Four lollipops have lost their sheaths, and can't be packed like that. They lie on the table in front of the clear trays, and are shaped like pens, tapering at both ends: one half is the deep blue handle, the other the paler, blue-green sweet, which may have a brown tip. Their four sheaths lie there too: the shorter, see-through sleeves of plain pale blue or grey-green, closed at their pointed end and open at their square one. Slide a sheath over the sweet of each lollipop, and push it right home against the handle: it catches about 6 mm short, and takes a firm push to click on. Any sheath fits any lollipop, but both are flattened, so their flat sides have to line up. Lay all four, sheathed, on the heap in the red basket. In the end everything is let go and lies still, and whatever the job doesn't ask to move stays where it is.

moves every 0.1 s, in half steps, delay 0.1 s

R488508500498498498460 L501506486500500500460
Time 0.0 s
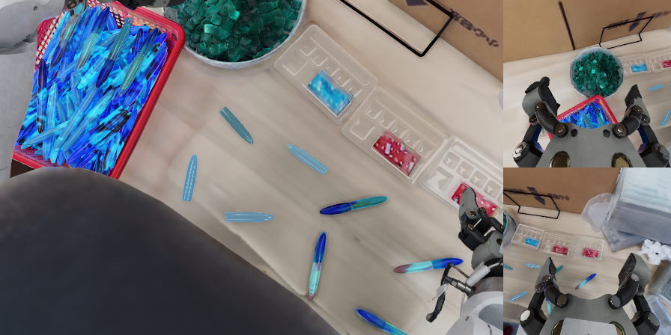C580 R585691269537557573589501454121e522687163 L470687356566557549560498420121e410683254

R476516499496496497460 L501512472500502502460
R453530499478482488460 L504524446509514518460
R441538499462468474460 L506530428516526532460
R433544501448450465460 L509538410523542547460e417482478
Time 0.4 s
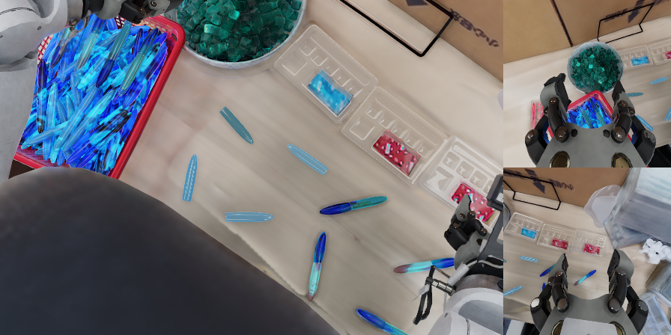C580 R577696269535564568593487466064e526686162 L471691346564561547553510415063e405682250

R431544501440438462470 L506542405527554560471e393470504
R438542502440428462486 L507546403528564565487
R445540501440424464500 L505544409525568562500
R449540500443422469500 L504542417521572561500e418448584
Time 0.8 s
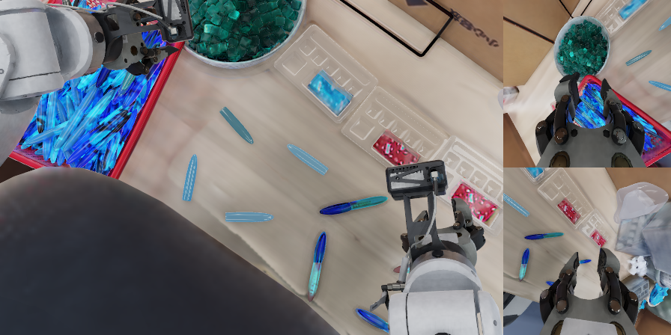C580 R563706269523584550588460525035e543681165 L472700328551578536502540409035e389676254

R448538504446418475500e699386555 L505540422519576559500e428440610
R469540494448414476500 L502542425516582556500
R483542493450410476500 L507542424510584553500
R468546498454410485500e560428587 L504544429507586548500e493378682
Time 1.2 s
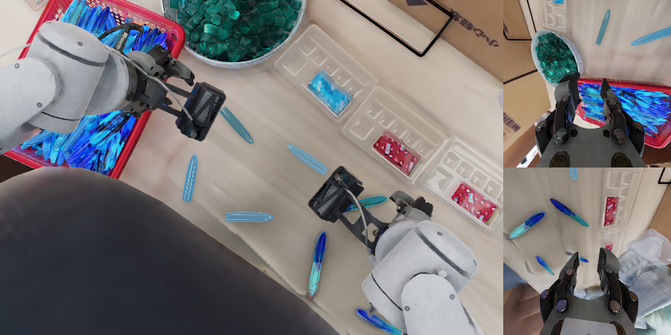C580 R550715269510596526547472584035e567666178 L474709311533592520439537430035e381664276

R461548503458410494500e531448592 L497546432505588548500e529362685
R460552505465422499500 L490554435501588545500
R464554507473434503500 L494564427497596544500e624350657
R493542505482452499500e532358608 L484576436496594542500e651350637
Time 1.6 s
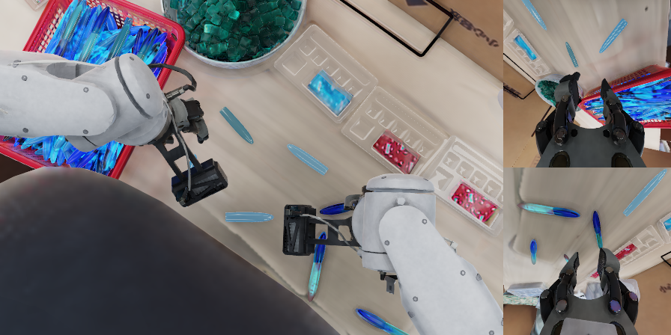C580 R537727268498600504494495600035e575651195 L476717296520598507407521469035e388645303

R515532505489466496500e508394583 L475588442496594544500e670366613
R521516506495484495500 L465586469499580538500e649392580
R511504504499496496500 L458578496502562533500e622418552
R504500503e499478514 L466546520506534522500e570452526
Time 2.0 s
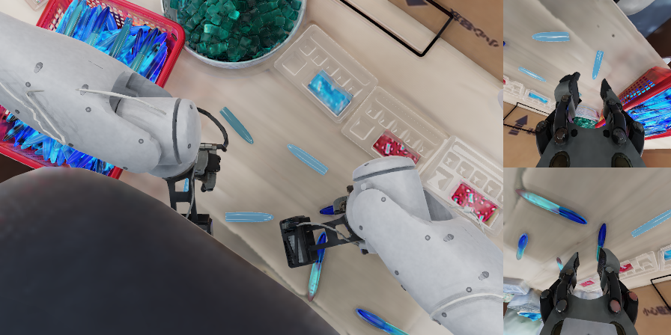C580 R539731269499600499479501598035e578636207 L474730286503600496401504512035e406632316

Re500480512 L488514518505510507500
R502498500
R502498500
hold
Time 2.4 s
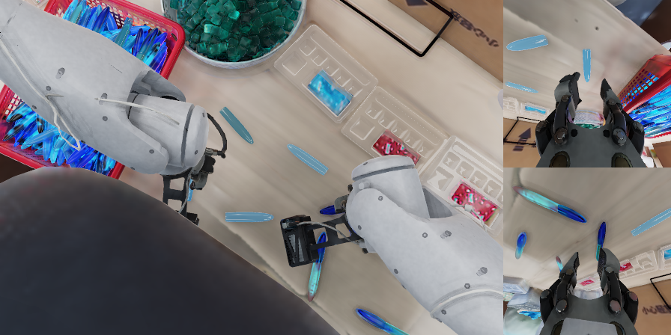C580 R539731269500600499479501598035e578634209 L472732288500600498401500516035e412628318

hold
hold
hold
hold
hold
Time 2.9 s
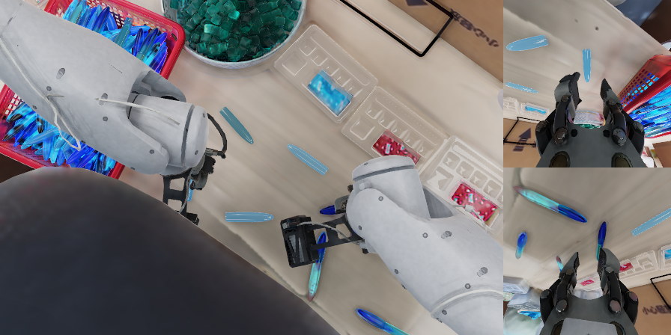C580 R539731269500600499479501598035e578634209 L473732288500600498401500517035e412628318

hold
R498506500500500500507 L500506500500500500508
R498512500500500500507 L500510498500500500508
R500512500500498500505e495482517 L498510498500500500505
R500514500e493472523 L498512498e529478506
R507510503 L498514498e539472508
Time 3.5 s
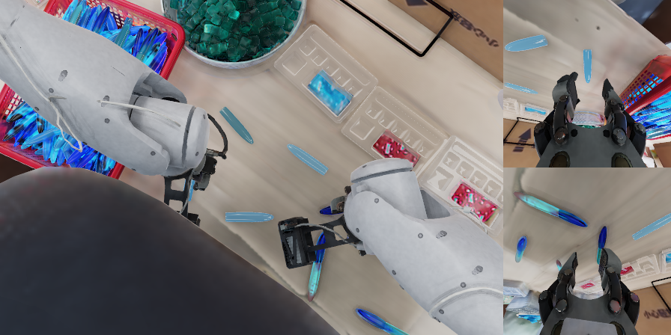C580 R538734268498600499479501598041e577633210 L473734287501600498401501516042e414627318

R506510503 L497510504
R504512503 L498510502
R502514500e489476524 L498512498
R500514498e488468530 L498512498e534480503
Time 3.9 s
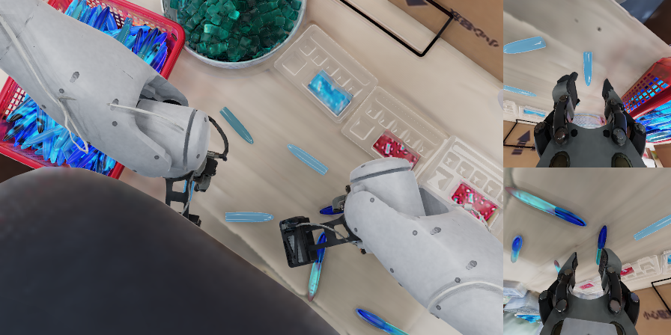C580 R538736269498600499479500598041e576630213 L473736288501600499401501517042e419624319

R508508502 L498512498e542474504
R506510503 L497510506
R504510503 L498510502
R500514500e488486520 L498512498e525492499
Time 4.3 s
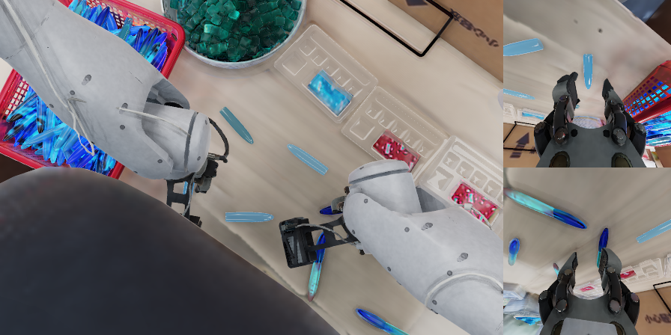C580 R539738269499600499479501598041e575627216 L473738288500600499401501517042e424622319

R500516500e485482524 L498514498e529490499
R506510501 L497510504
R506508503 L498510502
R502510502 L498512500
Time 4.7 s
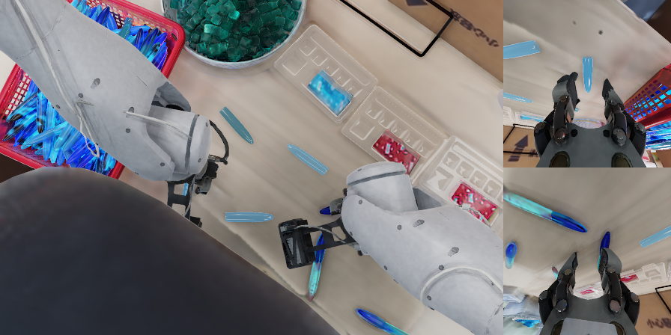C580 R539740269499600499479501598041e573625219 L473740288500600499401501517042e427621319

R502514500e489494516 L496514497e521498498
R500500500 L500500500
R500500500500500500500 L500500500
R500500498
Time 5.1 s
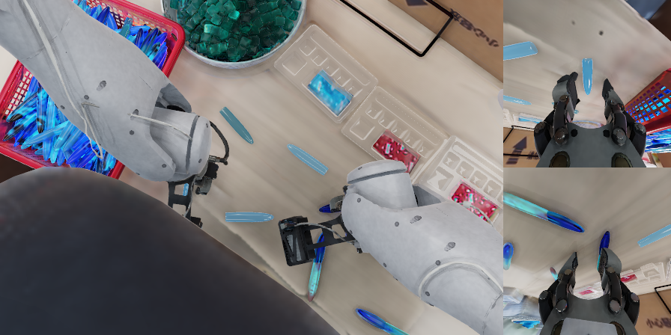C580 R539740269499600500479500598041e572624220 L473741288500600499401501517042e429620319

L499504496
hold
Re503508494 Le490506500
R500486500500500500493 L498500498498498500460
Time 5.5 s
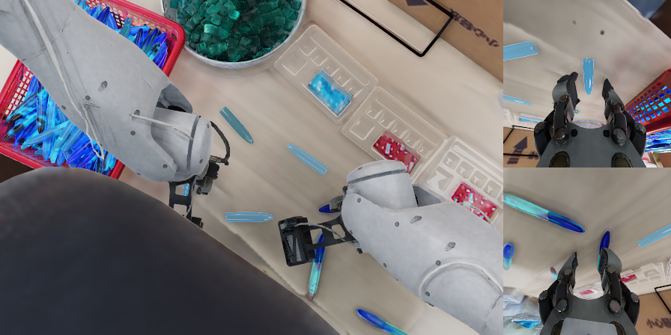C580 R539740269499600500479500598041e573623220 L473742288500600498401500517042e429620319

R500472500500500500493 L500500500498498498460
R495448507500502500495e499452506 L500500500500500498472e510490500
R494432511e496440509 L498500500500500500488e515488499
R495454517501498496500 L496484499500502502488
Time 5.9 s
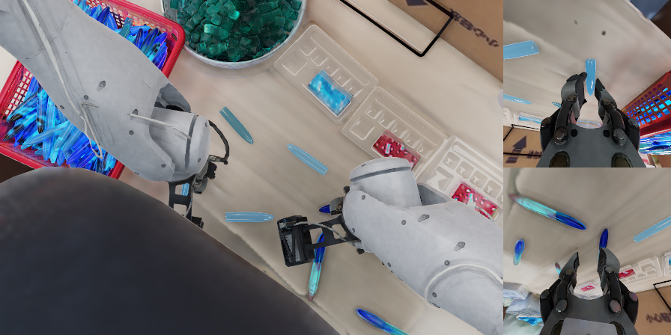C580 R537732270498600499481501598035e573619220 L473742288501600498401501516013e429619319

R491484517 L498470498500500500488
R490498510 L504442501
R495500507 L504420503
R500500502e489486512 L507430503
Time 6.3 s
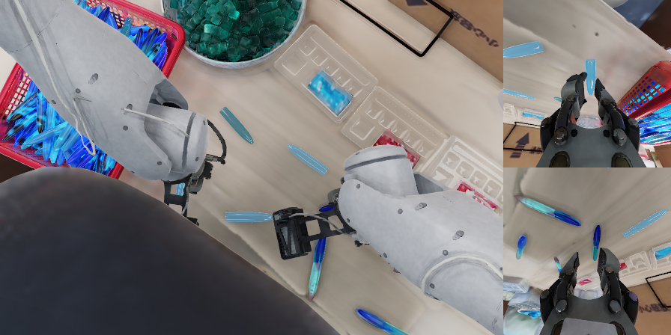C580 R536730271499600499480501598035e571615222 L472732287500600498401500517013e427614320

Re487482514 L507450503
R504498503 L504476503e507468497
L504490503e513478498
hold
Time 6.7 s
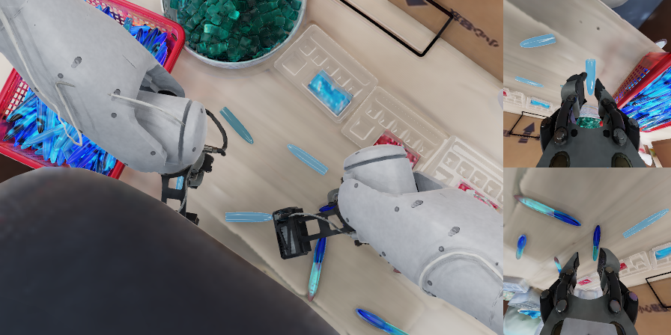C580 R536730271499600499479501598035e570613223 L473726288501600498401501516013e425608320

hold
hold
hold
hold
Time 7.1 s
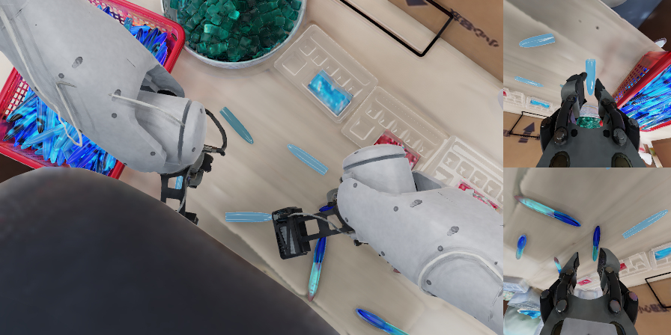C580 R536730272499600499479501598035e570613223 L473726288501600498401501516013e426607320

hold
hold
R499500504500502500507
R497502507500502500507
R493508513500500500505
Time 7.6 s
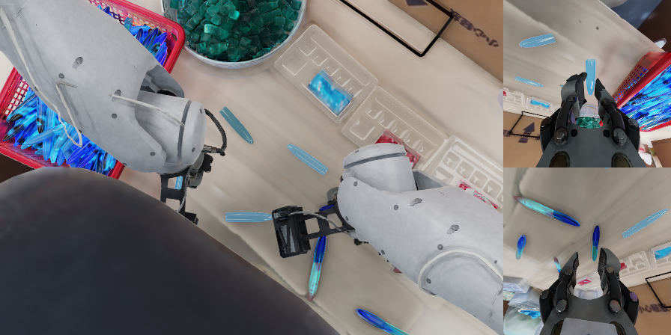C580 R536730272499600499480501598040e569614224 L473725288501600498401501516013e426607320

R491514517
R489526516e477514524
R491536515500502500500e475520524
R495538505
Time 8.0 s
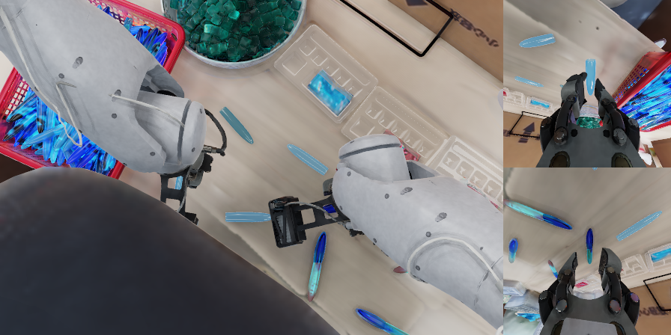C580 R535734276499600499481500598041e567616227 L473725288501600498401501516013e426607320

R494536501
R496528499
R498520498
R498510498
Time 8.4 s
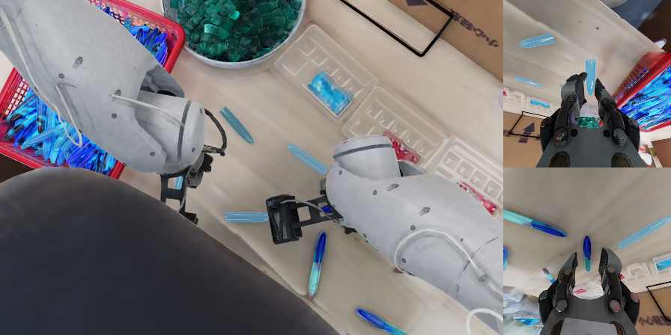C580 R534739276499600499482501598041e565620229 L473725288501600498401501516013e426607320

R498504498
hold
hold
R500502498500498500460
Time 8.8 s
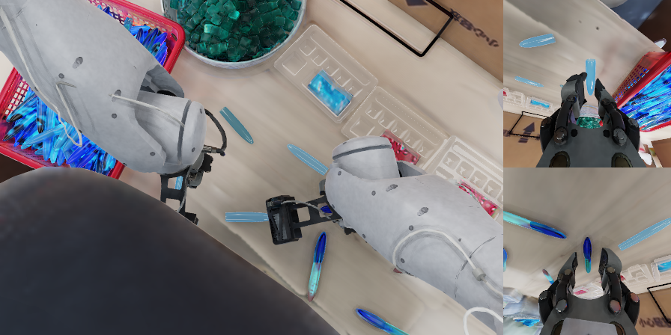C580 R534739276499600499482501598041e564620229 L473725288501600498401501516013e426607320

R500502498500498500460
R498502498498500500471
R498502498498500500491
hold
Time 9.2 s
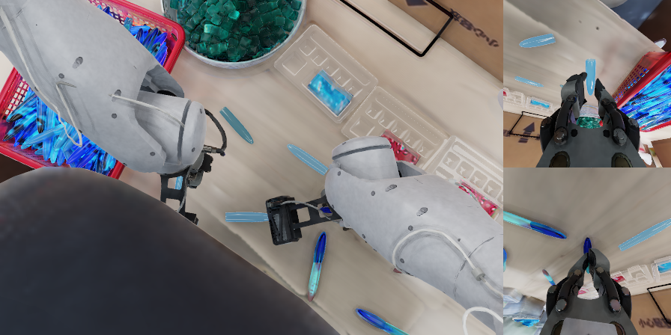C580 R534740276499600499481501598000e564620229 L473725288501600498401501516013e426607320

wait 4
R500480500 L504490501
R500462500 L508482502
R502428502513508515500 L522468502493496493490
R502406502523514527500 L536458503489490484490e472468499
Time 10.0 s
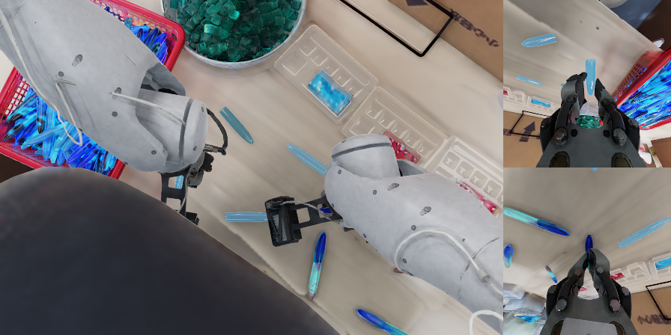C580 R533733276496600501482498598000e569616223 L474722287502600496401503516013e423605320

R508390500534528547500 L547452509477476471490e435476498
R504386501543540563500 L547452507466466465490
R511392496541544573500 L547456511459458461490
R507396495537542581500e556542319 L549456510453456460490
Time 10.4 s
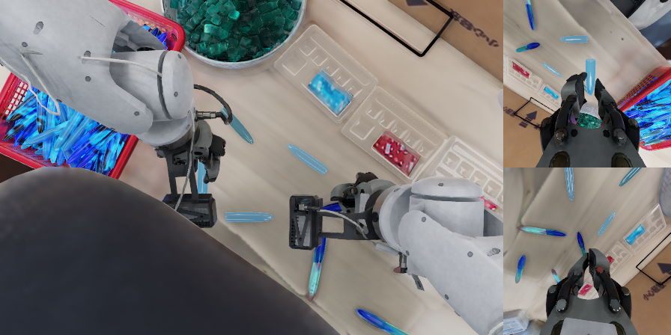C580 R532711276459586531511471595000e583612199 L485712286528593476404527491013e411603319

R513402496533540584500e530558345 L545462509448458463490
R511410494527536589500 L544464506443460467490
R511416496523528590500 L542466506439462470490e459552490
R511418496521522592500 L540468506436466473490e477556493
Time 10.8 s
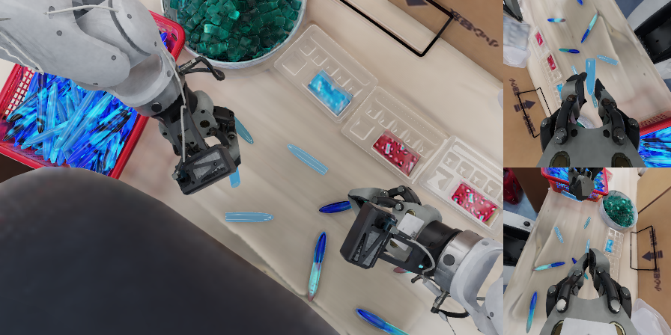C580 R533691275428538558551473582000e588621176 L495703286559566454421537452013e399610317

R507418497518514593500 L542470504434472475490
R503418496517506593500e491568506 L543470500431476476490
R494412499517498591500e487572526 L546472495433482479490
R492406500517492589500 L545472490436488481490
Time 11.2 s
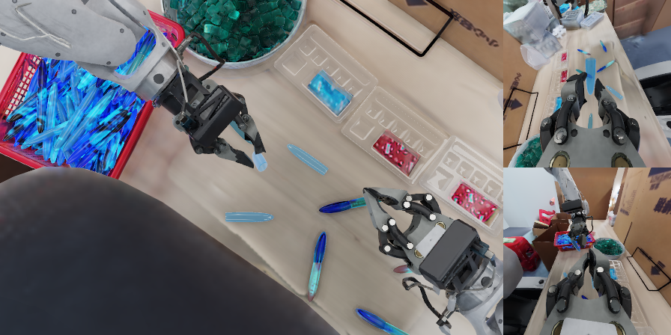C580 R534672274425478563564502577000e586632176 L504694286577527442437518425013e401621317

R478414510516488574500 L543474486448492486490
R466422518515486558500 L540478483460496488490e531552496
R461454521510490533500e482546527 L532482484479498494490e517534495
R462488525504498511500e483540513 L525486489493498497490
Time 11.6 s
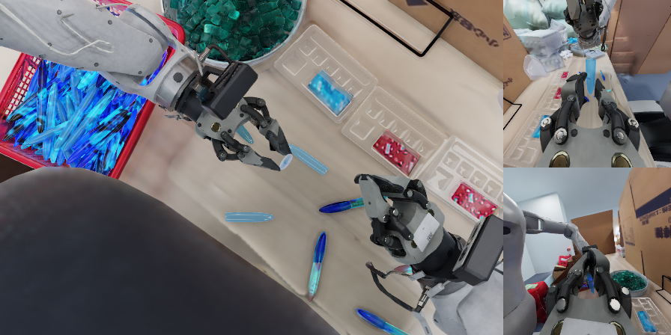C580 R528657277437443553552519583000e584641183 L512689283580503440440500420013e407629317

R481502515 L513490494
R493500505 L505496497
hold
hold
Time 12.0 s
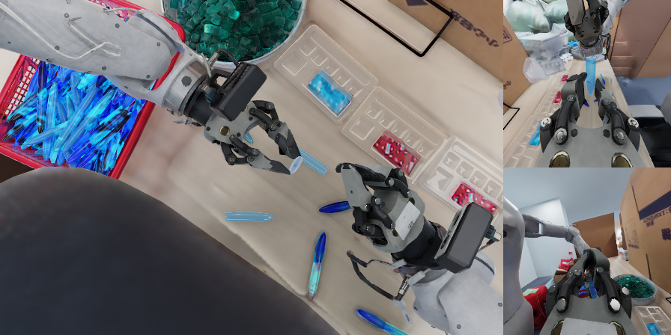C580 R526658279438442553553519583000e582644185 L513688282580501441441501420013e407630317

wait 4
R502512500498500498534 L490498508502500502490
R502526500498500498534 L479494516
R504552499494504478526 L454486538508500510490
R504572499488508459508 L433480550515500519490
R515584497484512438500e515474446 L427474561518500522490
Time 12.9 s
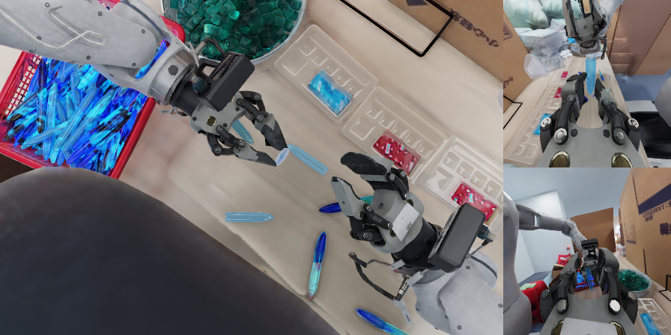C580 R526667279432455557558515580033e583643182 L505686288580511441440500420013e400625316

R515588497480512423500e517462436 L428472557518500522490
R521580496482510415500 L448480545511498514490e439472478
R517572495483502411500 L468484530505498505490e461490482
R517568495483494411500 L486492511
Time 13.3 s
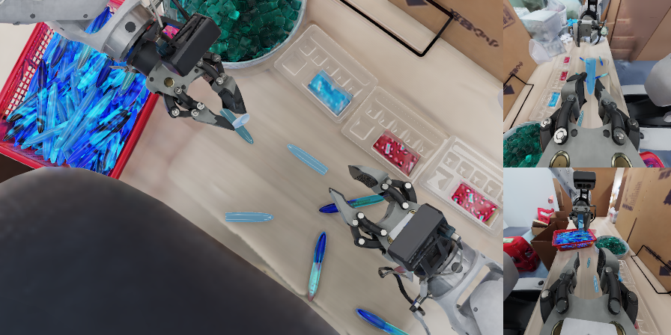C580 R528686278424510564563489577034e586635174 L494682297578524442440500420013e389617313

R515566497481488411500 L493498505
R513564498480480413500
R509562498478474416500e503482545
R504566499473468417500e499490577
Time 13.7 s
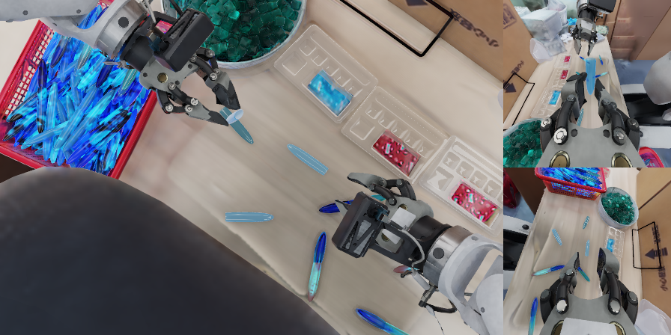C580 R532702277442565549538469587034e587627179 L494682297578524442440500420013e387617312

R502564500473464421500
R500570502467458426500
R502578500462458432500
R504576503466462444500
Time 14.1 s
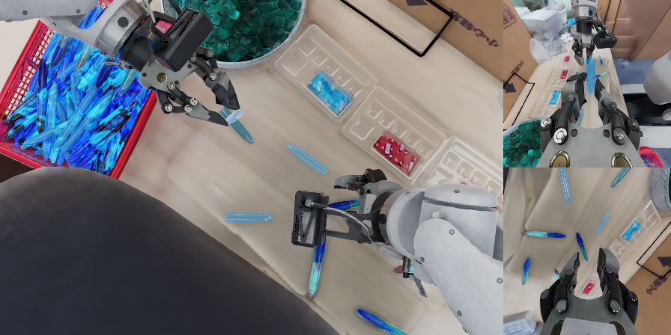C580 R534717276478596517499482598034e583626199 L494682297578524442440500420013e387617312

R502570502470468457500
R504554503479480471500
R498540500487488483500e457488565
R500520498493494493500e475482536 Le507492503
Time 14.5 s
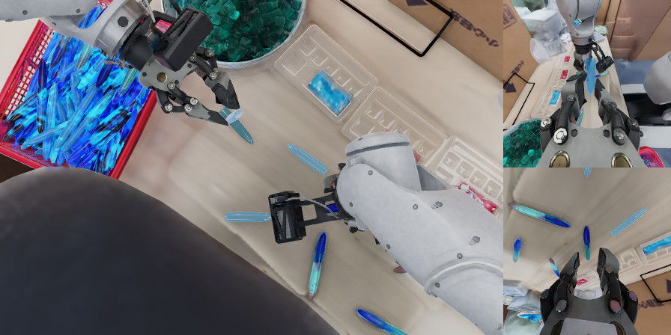C580 R533729276497600499482500598034e574626217 L494682297578524442440500420013e387617313

R506504503499496496500 Le507492503
R504498503
hold
hold
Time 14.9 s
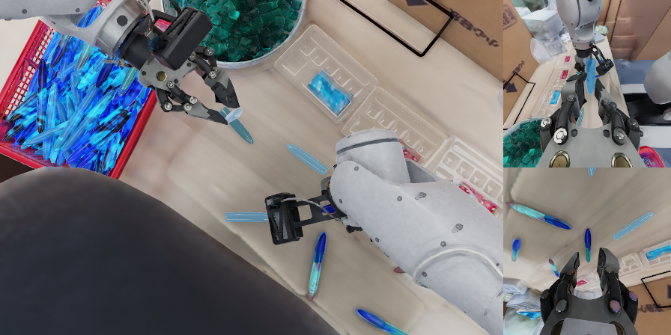C580 R534730276499600499481501598034e572624220 L494681297578524442440500420013e388616313

hold
hold
hold
hold
R500506500500500498508
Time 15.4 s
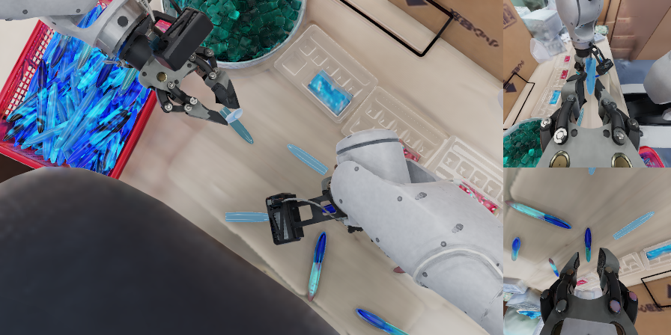C580 R534729276499600499481501598034e572624221 L493682297578524442440500420013e388616313

R500512500500500498508
R500512500498500500506
R500514500e486482520
R500514500e484478521
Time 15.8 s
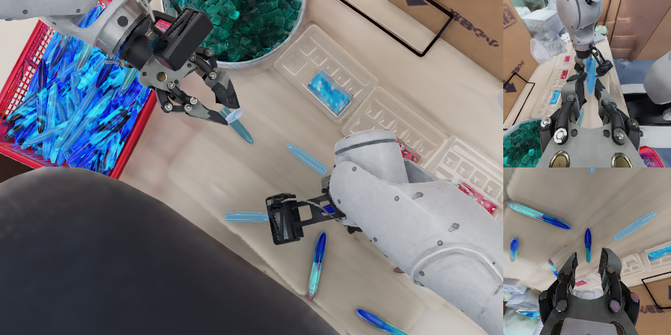C580 R533732276498600498481501598042e571624222 L493682297578524442440500420013e388616313

R504508501
R502510502
R500514502
R500512500e489488514
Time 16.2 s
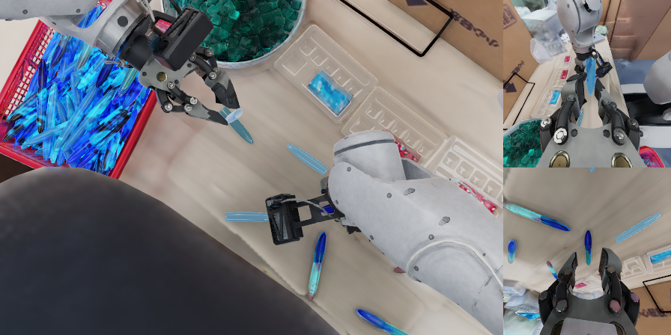C580 R534734276500600498481501598042e569622224 L493682297578524442440500420013e388616313

R498512500e487484516
R504510503
R502510502
R500512500
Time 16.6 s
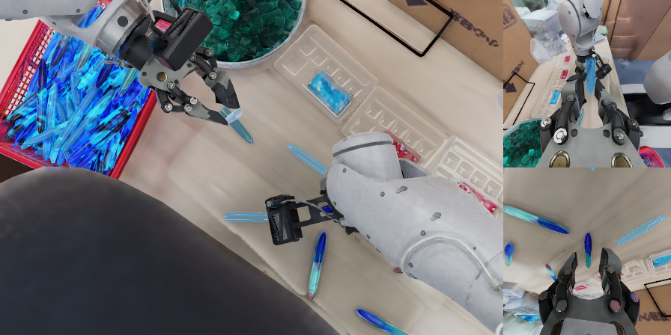C580 R534736276500600498481502598042e567621226 L493682297578524442440500420013e388616313

R498516500e490496510
R498512500e488492512
R502510500
R502512502
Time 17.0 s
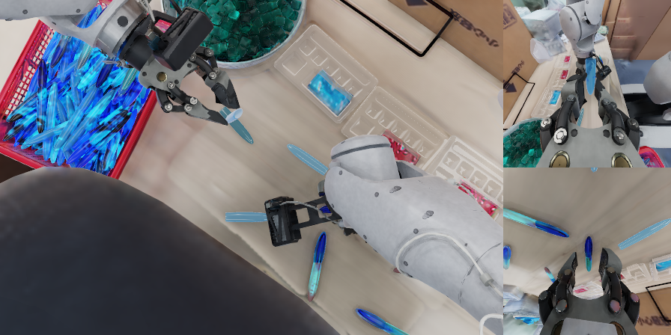C580 R534738276499600498481502598042e566621228 L493682297578524442440500420013e388616313

R500512502
R498512500
R500512500
R500512500e490496510
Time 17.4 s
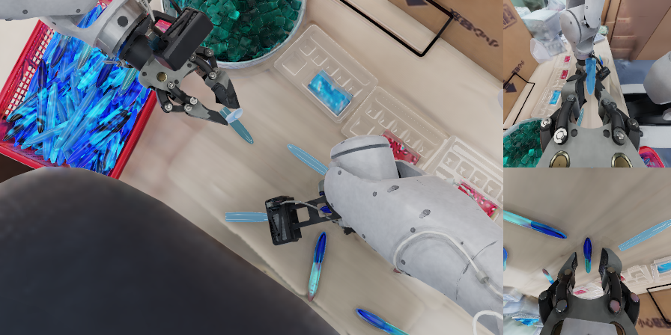C580 R534740276500600498481502598042e565622228 L493682297578524442440500420013e388616313

R498512500e488496512
R500510502
R500512502
R500514500
